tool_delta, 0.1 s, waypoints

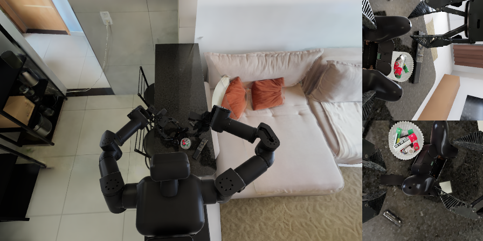R 93 1174 550, -37 93 5, 13 0 99, 37. L -16 1177 523, 75 46 -48, -49 -9 -86, 95. Camera 1217, 0 88 48, 100 0 0

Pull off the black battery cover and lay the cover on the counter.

R502496507500500502501 L500500500500501500500
